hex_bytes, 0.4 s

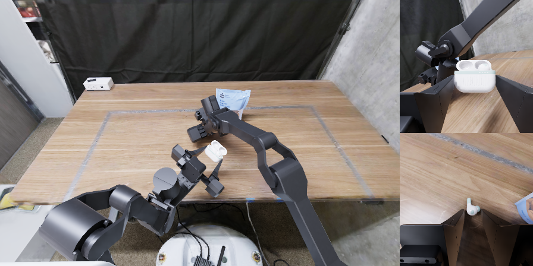R 16 615 604, -25 76 60, 88 -8 46, 26. L 30 486 364, 66 -5 75, 73 28 -62, 56. Camera 631, -1 73 69, 100 1 0

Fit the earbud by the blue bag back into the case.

8117ED7F680D81E7FADD0800800800800800800CF3
